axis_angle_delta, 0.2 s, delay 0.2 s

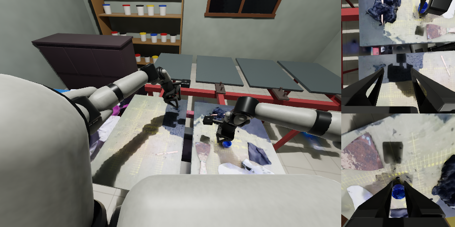R 395 -190 36, 3 6 -100, 90 -44 0, 27. L 561 18 129, -12 -47 -87, -97 23 1, 64. Base. Camera 65 58 552, 70 0 -72, 0 -100 0

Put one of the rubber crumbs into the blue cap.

right position: -0.4 -0.3 -1.4; rotation: -0.48 0.42 -0.77 0.9; gripper: 2.8
left position: 0.0 0.0 0.0; gripper: 6.5
base: 0.0 0.0 0.0
